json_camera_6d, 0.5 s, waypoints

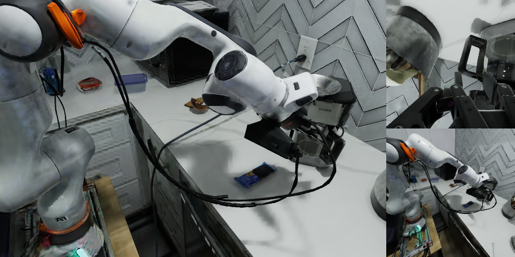R 321 19 666, 74 41 53, -44 -29 85, 33. Camera 602, -2 -81 -58
{"arm": {"position": [0.321, 0.019, 0.666], "rotation": [-0.504, 0.863, 0.031, -0.441, -0.288, 0.850], "gripper": 0.033}}

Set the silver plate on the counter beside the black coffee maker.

{"arm": {"position": [0.229, -0.091, 0.656], "rotation": [-0.252, 0.783, -0.568, -0.682, 0.272, 0.678], "gripper": 0.038}}
